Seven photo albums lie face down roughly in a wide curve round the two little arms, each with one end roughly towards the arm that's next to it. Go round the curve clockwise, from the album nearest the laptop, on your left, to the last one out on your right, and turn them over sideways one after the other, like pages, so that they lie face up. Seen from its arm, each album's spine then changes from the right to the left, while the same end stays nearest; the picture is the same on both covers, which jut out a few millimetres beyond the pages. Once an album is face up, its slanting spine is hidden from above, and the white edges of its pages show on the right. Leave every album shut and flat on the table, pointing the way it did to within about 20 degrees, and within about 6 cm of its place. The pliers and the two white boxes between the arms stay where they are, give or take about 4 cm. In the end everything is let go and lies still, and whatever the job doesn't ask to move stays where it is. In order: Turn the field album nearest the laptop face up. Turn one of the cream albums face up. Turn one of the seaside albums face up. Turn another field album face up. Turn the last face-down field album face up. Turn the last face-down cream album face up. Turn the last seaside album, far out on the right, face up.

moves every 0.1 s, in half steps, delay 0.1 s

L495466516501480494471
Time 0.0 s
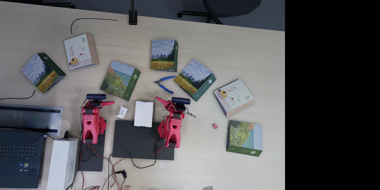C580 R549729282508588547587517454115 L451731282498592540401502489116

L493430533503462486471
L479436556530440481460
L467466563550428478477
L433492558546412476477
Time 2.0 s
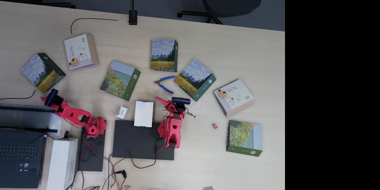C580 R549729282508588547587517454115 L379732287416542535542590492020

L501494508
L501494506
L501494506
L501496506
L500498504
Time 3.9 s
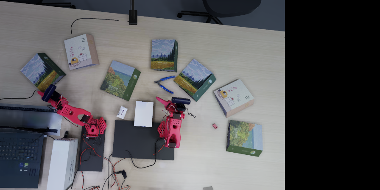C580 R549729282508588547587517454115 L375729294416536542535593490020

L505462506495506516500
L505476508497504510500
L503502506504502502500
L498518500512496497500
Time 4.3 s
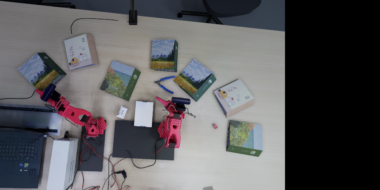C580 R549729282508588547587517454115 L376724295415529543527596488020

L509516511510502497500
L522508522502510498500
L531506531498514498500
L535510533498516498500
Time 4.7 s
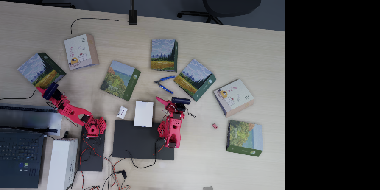C580 R549729282508588547587517454115 L378724299416526548525596493020

L526508526498512498500
L517506511498506498500
L508506501498502498480
L506508499498500496480
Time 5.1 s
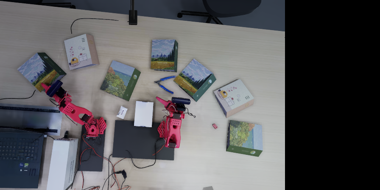C580 R549729282508588547587517454115 L382725304420525554525597491016

L504506498498500498490
L502506498
L504506498
L502506498
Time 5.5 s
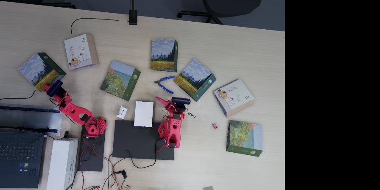C580 R549729282508588547587517454115 L382724304420525555524597491004

L502506498
L502504498
L502504498
hold
L502504500
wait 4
L500480496526494494497
L500460496553488487497
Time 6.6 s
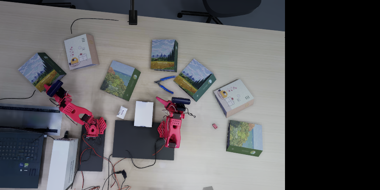C580 R549729282508588547587517454115 L382725304420525555526596494004

L500458504562488475497
L499454516563492466498
L513464537567498460498
L527478552570504456498
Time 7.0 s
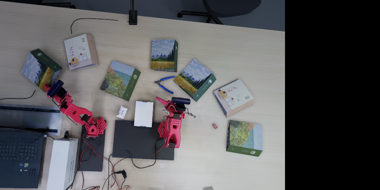C580 R549729282508588547587517454115 L384721304421524557549580534003

L537472561570508450498
L540464563571508444499
L537466557571504440499
L532470549569500438498
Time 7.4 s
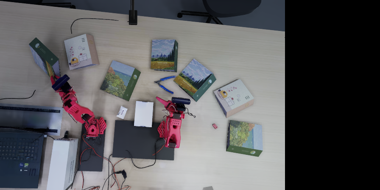C580 R549729282508588547587517454115 L392720314432526569573529562003

L512478527569490438499
L499488510569482438499
L486496497565478440499
L477502490561476444499
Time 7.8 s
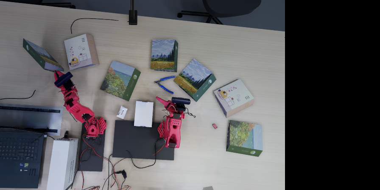C580 R549729282508588547587517454115 L396720318437525573563462568003

L479504492558476449499
L481506494556478451499
L484506497551482457499
L484504499547484464499
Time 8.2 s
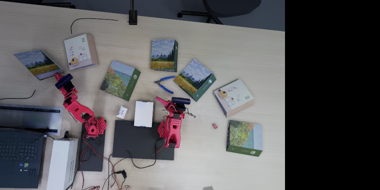C580 R549729282508588547587517454115 L394725316435524572527419552002

L486504501529490481514
L486502501512494499505
L486512501502496500500
L486522499496496496500
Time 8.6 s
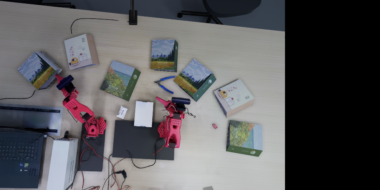C580 R549729282508588547587517454115 L394730315435527571510410543008

L486516501494496495500
L490518497489496489500
L503510486487496487505
L512498475487498489505
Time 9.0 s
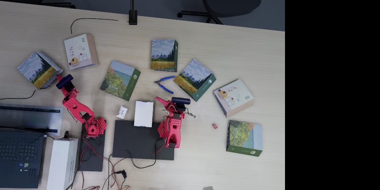C580 R549729282508588547587517454115 L394734315436535569504413549007

L519490468493498493500
L523486466498498498500
L510466473471512517500
L497450484444526531500
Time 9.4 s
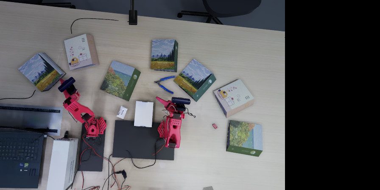C580 R549729282508588547587517454115 L400733309439545565502418558011

L482450504437536540495
L477464514435542540495
L468466527444546545492
L463468533452550550500
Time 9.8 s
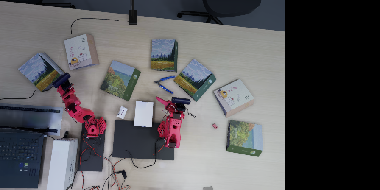C580 R549729282508588547587517454115 L398727310445560558540458581002

L466488529456548550500
L470506523460544548500
L477522518464542545500
L479530514468538543500
